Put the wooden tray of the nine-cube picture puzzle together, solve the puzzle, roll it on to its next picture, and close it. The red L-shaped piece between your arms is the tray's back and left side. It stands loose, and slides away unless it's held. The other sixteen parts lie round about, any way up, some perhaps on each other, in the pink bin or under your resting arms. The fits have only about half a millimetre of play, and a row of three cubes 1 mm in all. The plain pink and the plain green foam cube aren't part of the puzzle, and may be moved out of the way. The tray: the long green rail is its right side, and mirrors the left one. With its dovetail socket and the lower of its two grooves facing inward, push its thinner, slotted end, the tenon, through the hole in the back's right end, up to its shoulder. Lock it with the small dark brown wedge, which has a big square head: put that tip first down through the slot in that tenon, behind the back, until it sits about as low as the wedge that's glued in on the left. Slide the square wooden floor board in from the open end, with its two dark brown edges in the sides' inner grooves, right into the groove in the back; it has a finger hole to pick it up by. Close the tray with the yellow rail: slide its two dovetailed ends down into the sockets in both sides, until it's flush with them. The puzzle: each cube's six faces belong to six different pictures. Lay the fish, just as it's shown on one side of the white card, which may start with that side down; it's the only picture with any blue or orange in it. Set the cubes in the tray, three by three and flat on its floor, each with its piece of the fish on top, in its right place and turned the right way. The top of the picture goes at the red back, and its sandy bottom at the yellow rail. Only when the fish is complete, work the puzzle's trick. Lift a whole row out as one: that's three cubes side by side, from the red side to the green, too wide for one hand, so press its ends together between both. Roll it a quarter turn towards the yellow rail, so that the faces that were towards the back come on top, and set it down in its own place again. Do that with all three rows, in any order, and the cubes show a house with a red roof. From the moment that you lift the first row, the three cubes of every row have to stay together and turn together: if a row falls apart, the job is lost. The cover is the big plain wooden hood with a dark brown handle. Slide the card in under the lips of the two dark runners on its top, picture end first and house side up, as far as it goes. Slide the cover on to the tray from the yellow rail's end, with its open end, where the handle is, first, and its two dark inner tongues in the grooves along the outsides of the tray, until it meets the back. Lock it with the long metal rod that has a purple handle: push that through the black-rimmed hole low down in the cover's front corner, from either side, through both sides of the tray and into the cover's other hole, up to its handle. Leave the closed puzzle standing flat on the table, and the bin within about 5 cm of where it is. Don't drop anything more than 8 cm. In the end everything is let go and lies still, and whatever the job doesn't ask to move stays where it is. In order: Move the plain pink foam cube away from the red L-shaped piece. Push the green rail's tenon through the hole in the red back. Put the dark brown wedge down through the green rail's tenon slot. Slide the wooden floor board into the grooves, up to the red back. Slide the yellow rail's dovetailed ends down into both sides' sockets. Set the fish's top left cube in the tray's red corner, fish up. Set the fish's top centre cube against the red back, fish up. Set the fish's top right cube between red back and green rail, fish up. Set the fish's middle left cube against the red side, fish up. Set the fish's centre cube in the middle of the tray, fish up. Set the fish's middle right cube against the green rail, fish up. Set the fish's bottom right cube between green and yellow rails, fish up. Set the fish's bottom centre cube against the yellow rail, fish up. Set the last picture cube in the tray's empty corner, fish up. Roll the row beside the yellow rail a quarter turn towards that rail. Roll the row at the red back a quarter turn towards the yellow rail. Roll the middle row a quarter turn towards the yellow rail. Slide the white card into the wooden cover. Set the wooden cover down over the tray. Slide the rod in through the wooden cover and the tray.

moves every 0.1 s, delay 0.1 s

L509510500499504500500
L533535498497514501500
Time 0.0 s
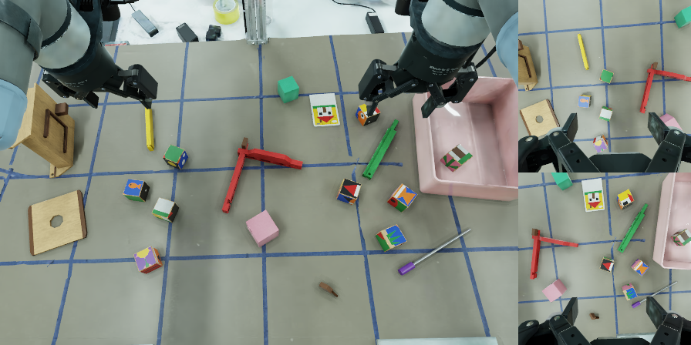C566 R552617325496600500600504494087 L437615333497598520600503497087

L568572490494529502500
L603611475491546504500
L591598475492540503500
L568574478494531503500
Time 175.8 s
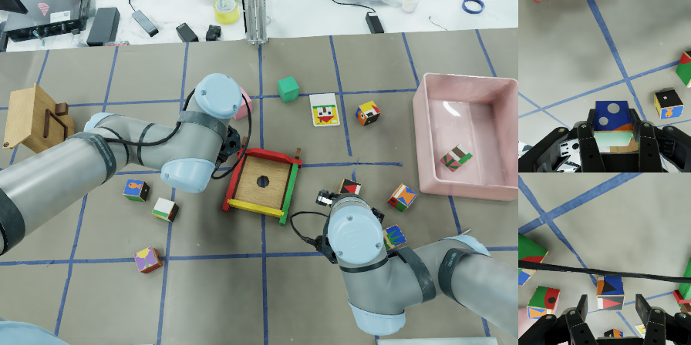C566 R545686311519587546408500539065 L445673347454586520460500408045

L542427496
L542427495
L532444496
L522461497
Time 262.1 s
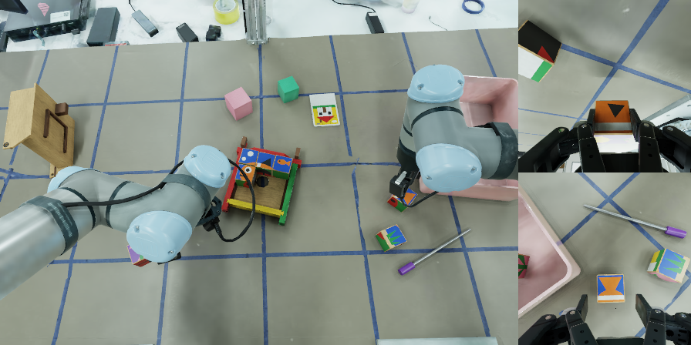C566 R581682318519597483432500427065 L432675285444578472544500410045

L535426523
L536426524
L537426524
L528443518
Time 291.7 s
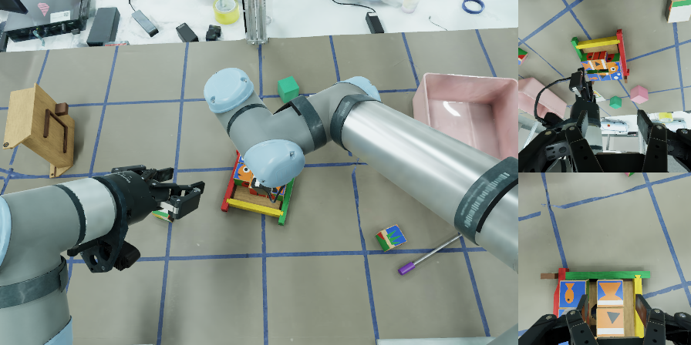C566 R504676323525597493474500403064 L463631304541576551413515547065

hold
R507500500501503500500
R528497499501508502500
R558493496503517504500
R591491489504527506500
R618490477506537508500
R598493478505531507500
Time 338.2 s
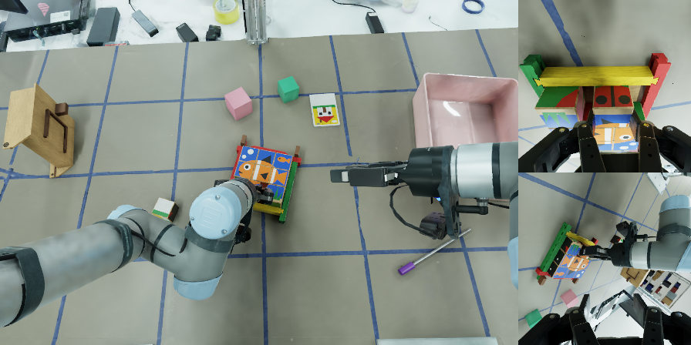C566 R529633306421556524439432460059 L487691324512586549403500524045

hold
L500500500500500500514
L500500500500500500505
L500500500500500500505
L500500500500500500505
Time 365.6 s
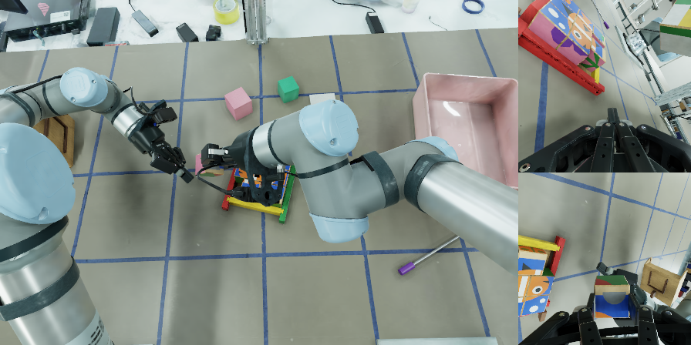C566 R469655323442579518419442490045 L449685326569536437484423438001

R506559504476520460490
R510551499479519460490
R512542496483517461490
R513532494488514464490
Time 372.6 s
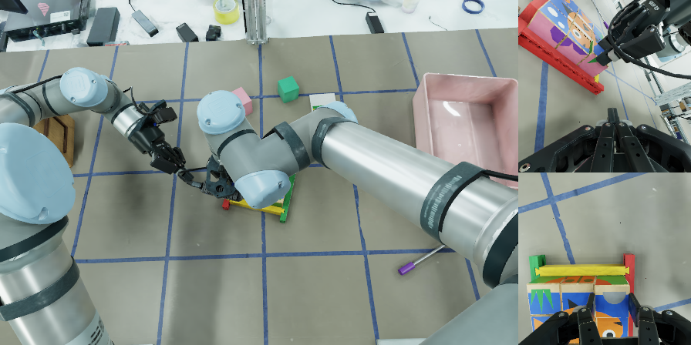C566 R481687324500600500403500525052 L449685326569536437484423438001

hold
hold
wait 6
R500490500
R500481500
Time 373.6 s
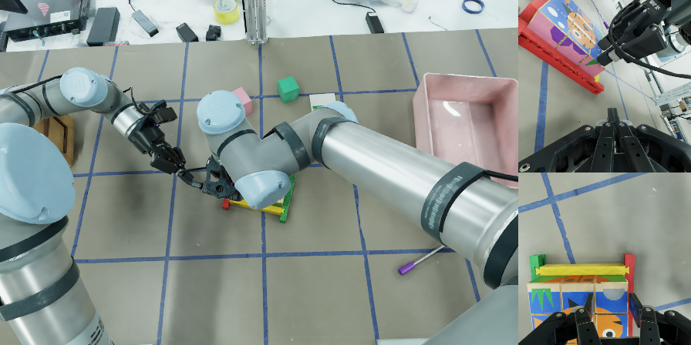C566 R481686324500600500403500525050 L449685326569536437484423438001

R503461499
R506444499
R516430497
R526421496
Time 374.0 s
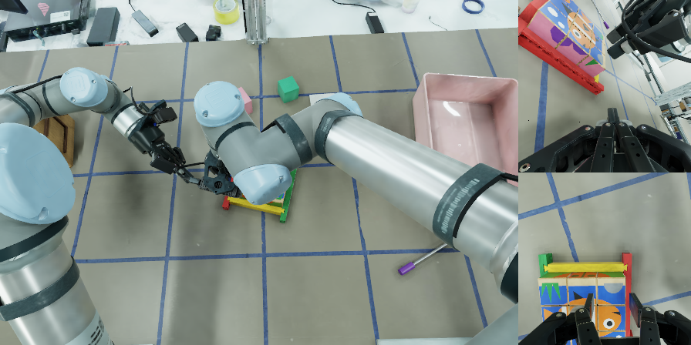C566 R482674323500600500403500525050 L449685326569536437484423438001

R534415494
R529434495
R532433494
R534431494
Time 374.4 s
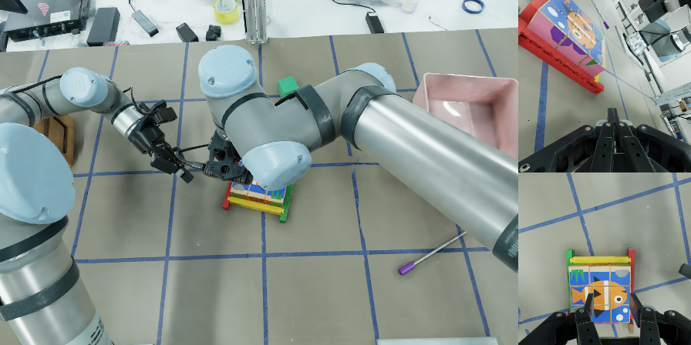C566 R488658322500600500403500525050 L449685326569536437484423438001

R538424493
R531437495500501500460
R522453496500501500460
R513471498500500500460
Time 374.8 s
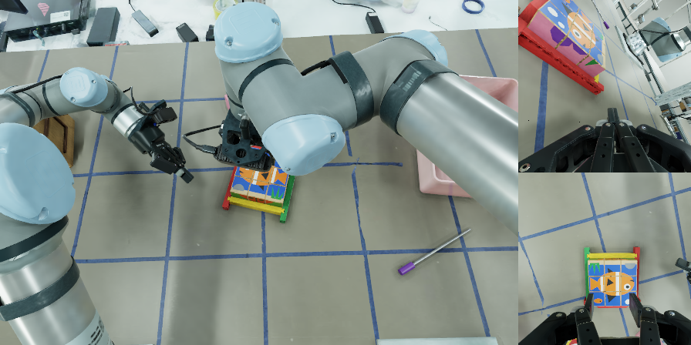C566 R496642320500600500403500525050 L449685326569536437484423438001

R507485499
R503492500499500500463
R502497501499500500479
R501498501499500501490
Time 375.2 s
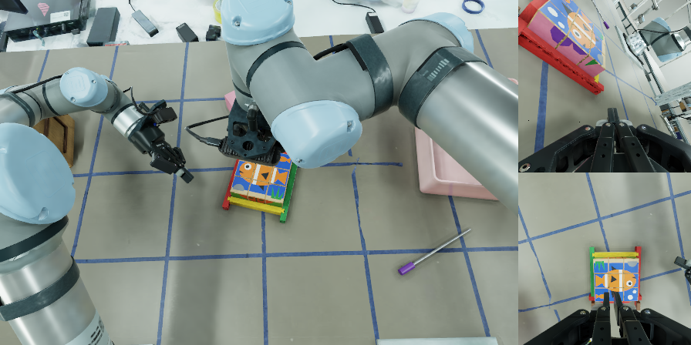C566 R498638320500600500403500525010 L449685326569536437484423438001

R501499501500500501490
hold
hold
hold
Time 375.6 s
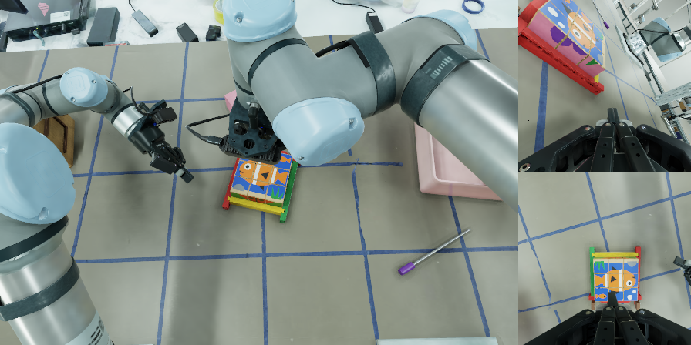C566 R498638320500600500403500524000 L449685326569536437484423438001

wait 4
R501505499498503500500
R503516497494508502500
R508533493487517505500
R512551488479528509500
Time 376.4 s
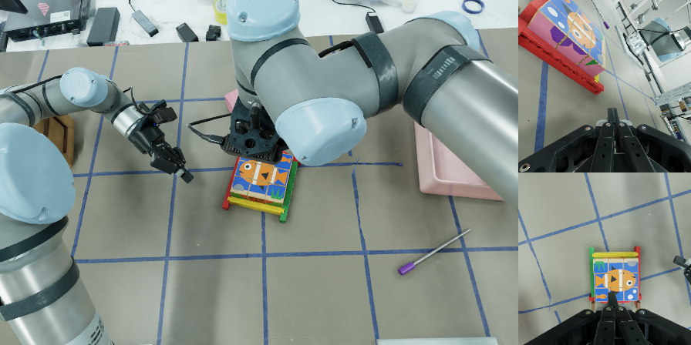C566 R499641319497600496405499531000 L449685326569536437484423438001

R516566483471540513500
R518575478463551515500
R519577476457561517500
R518573476451569518500
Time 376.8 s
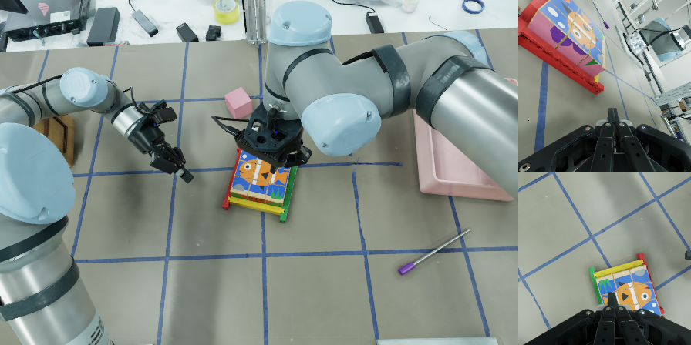C566 R503658315479594473424502565000 L449685326569536437484423438001

R516564480446574518500
R515553486442576518500
R514541495441575518500
R515530504441572518500
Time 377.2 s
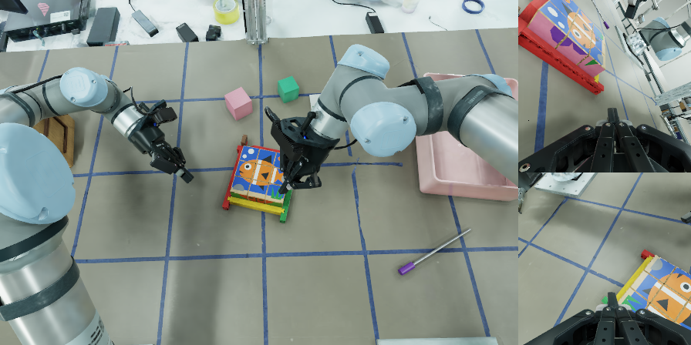C566 R506671311448575459466526590000 L449685326569536437484423438001

R516521512445566518500
R517513517450558517500
R517508518458548515500
R514505515469535511500
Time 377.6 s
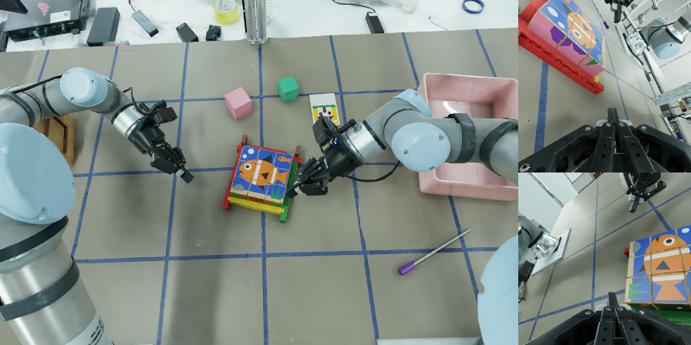C566 R510676314418547469507563577000 L449685326569536437484423438001

R510503511479523507500
R506502506488513504500
R503502503494506502500
R501502501497503501500
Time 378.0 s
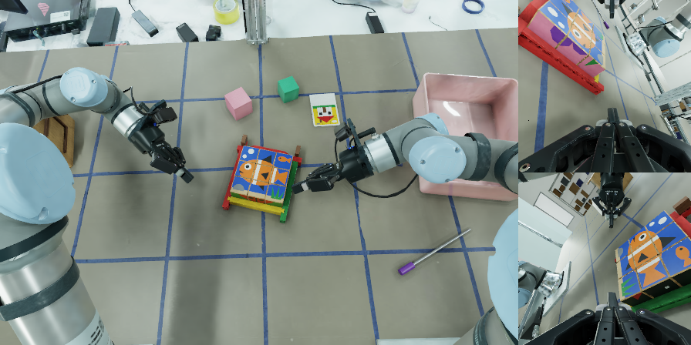C566 R512676316410538478516575564000 L449685326569536437484423438001

hold
hold
hold
hold
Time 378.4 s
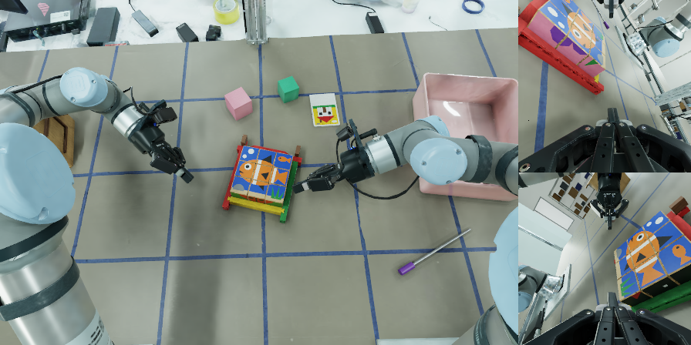C566 R513677316410537478516576562000 L449685326569536437484423438001

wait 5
L522508502
L563521505
L585527505
L575524504
L555517502
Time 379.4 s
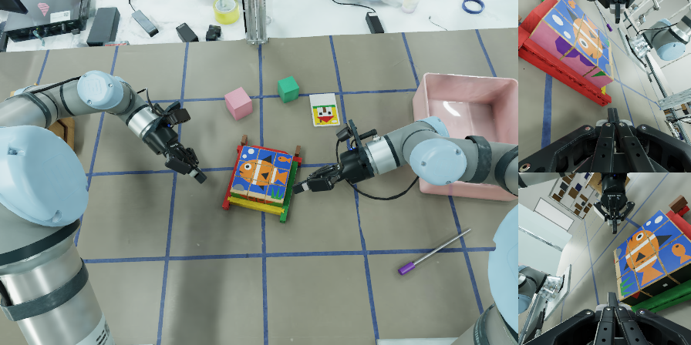C566 R513677316410537478516576562000 L463690327568537437484423438001

L532510501
L516505501
L508503500
L503501500
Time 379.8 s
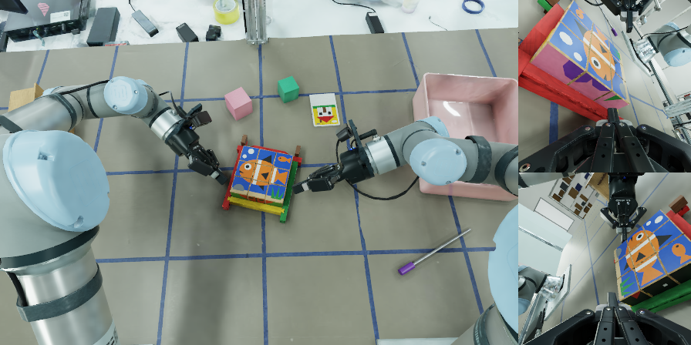C566 R513677316410537478516576562000 L470692327568537437484423438001

L502501500
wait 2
R500514502
R500540503
R500554503
R499549502
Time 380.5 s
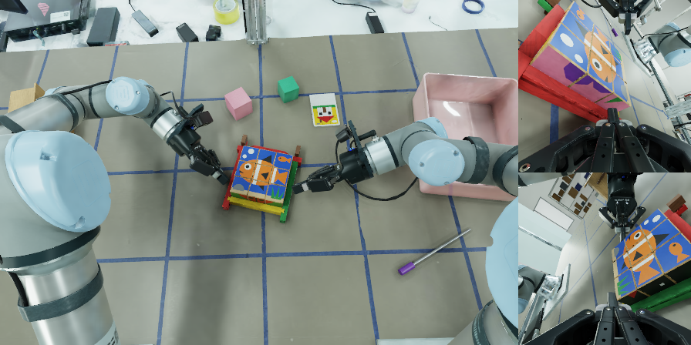C566 R513681317410537478516576563000 L471692327568536437484423438001

R499535500
R499521500
R500511499
R500506499
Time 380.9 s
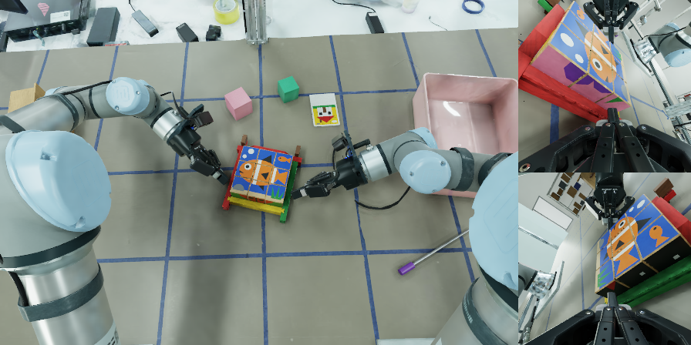C566 R512690317410537478516576563000 L471692327569536437484423438001

R500503499
hold
hold
hold
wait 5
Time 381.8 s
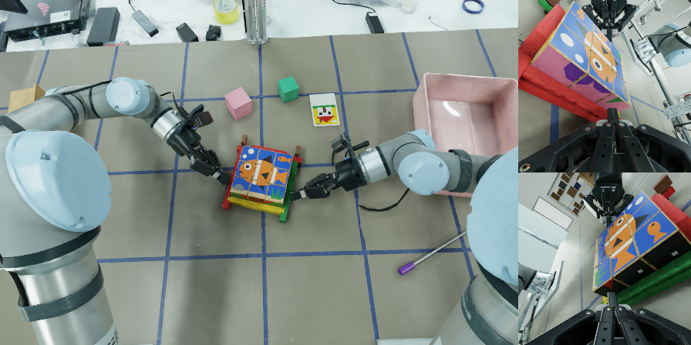C566 R512690317410537478516577562000 L471692327568537437484423438001

R500500501499498499500 L501500500500501502500
R499500502497496498500 L502499499499503503500
R498500503496495498500 L503499499499504504500
R498499502496495497500 L504499498498505505500
R498499502496495497500 L504500498498504504500
R497499501497496498500 L504501498498503503500
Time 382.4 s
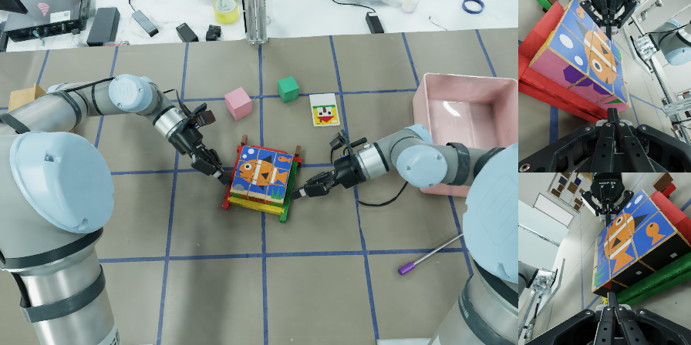C566 R512690318412538473515578560000 L471692327565538434485422440001

R497500501498497499500 L504501498499502502500
R496500501 L504501498
R496500501 L504500498
R495500501 L505500498
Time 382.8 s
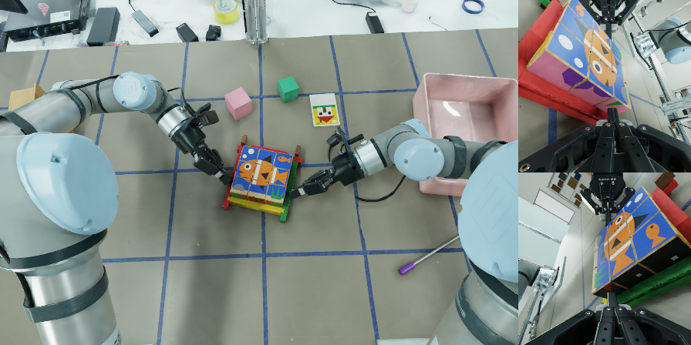C566 R512690318412538471515579560000 L472692327563539433485421440001

R495500501 L505500498
R495500501 L505500499
R495500501 L505500499
R496500501 L505500499
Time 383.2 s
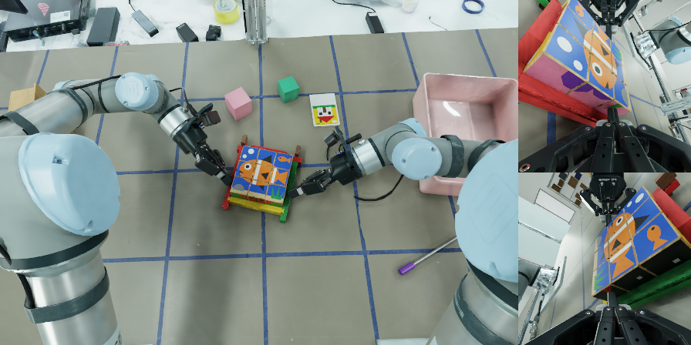C566 R511690318412538471515579559000 L473692327563539433485421440001

R496500501 L504500499
R497499501 L503500499
R498499501 L502500499
hold
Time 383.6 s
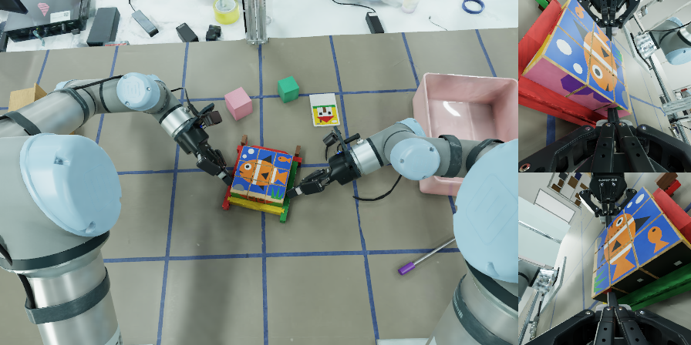C566 R510690318412538471515579559000 L474692327563539433485421440001

hold
hold
hold
hold
R499500500
R498500500 L502500499
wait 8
L501499499
R498499500 L501499499
R498496499 L501496499
R498494499 L501494498
R498489498 L501489498
R498484498 L501484498
R498480497 L501481496
